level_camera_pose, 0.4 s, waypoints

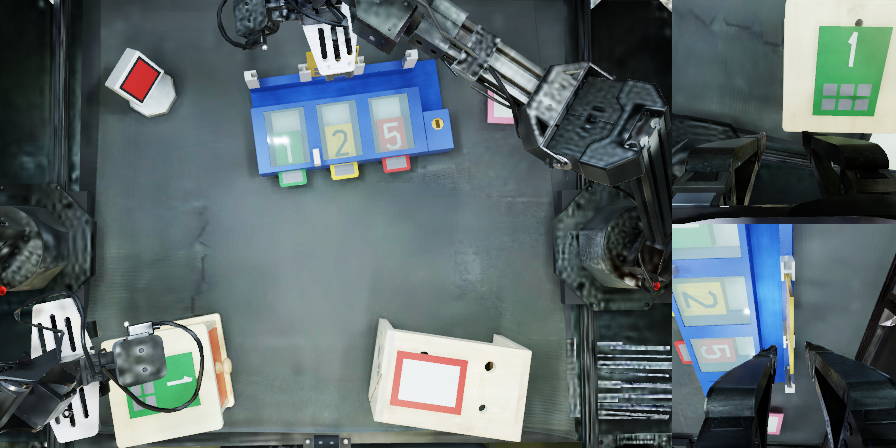R 11 704 281, 1 100 0, -13 0 99, 21. L -291 669 -130, -1 100 1, 20 1 -98, 30. Camera 853, 2 100 5, 100 -2 0
R503676320501600500487500599021 L427667217499600501520501402030

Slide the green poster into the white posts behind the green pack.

R504670321490600501482497598022 L427670203500600500520500402030
